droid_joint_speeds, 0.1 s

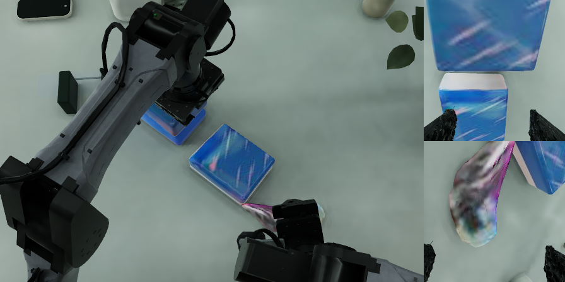R joints 69 68 43 -59 33 -29, 153 -136 109, 54 -12 -84, 84 14 52, 86. L joints -35 126 125 -80 2 -82, 377 19 154, 10 -10 -99, 72 -67 15, 58. Camera 54 15 810, 35 -3 -93, -8 -100 0

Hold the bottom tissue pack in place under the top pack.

[0.01, 0.01, 0.00, -0.01, 0.00, 0.01, 0.08, 0.00, 0.00, 0.00, 0.00, 0.00, -0.01, 0.39]
